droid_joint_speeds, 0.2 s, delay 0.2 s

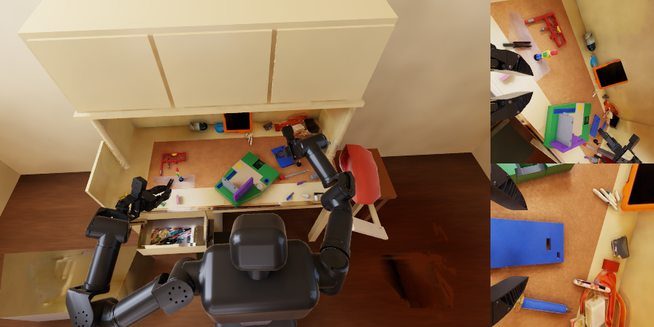R joints 104 -154 -120 -53 -69 66 -5, 686 -211 51, 49 15 -86, 31 -95 2, 94. L joints -137 118 -119 -130 61 51 -34, 410 373 201, 66 -49 -57, -60 -80 0, 25. Camera -165 36 1249, 55 -2 -83, -5 -100 -1

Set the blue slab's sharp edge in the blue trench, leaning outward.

[-0.02, -0.24, 0.15, 0.47, 0.21, -0.26, 0.29, 0.00, 0.00, 0.00, 0.00, 0.00, -0.01, 0.00, 0.00, 0.73]
